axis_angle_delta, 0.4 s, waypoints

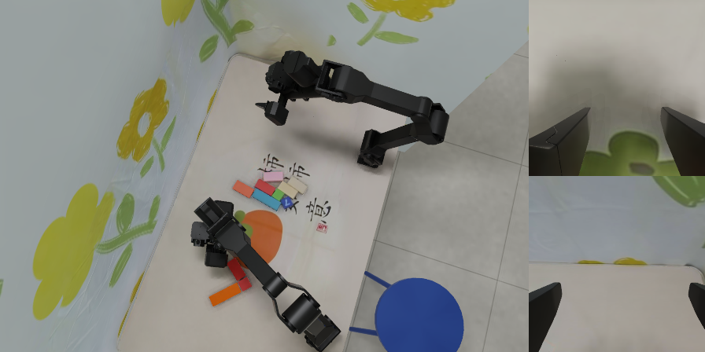R 355 -278 293, 77 1 -63, 1 -100 -1, 86. L 386 116 60, 33 7 -94, 22 -98 0, 48. Camera 204 155 1316, 7 -20 -98, -95 -31 -1

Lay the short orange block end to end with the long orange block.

right position: 0.0 0.0 0.0
left position: -4.0 -16.8 -0.8; rotation: 0.02 0.01 -1.00 24.9; gripper: 4.7
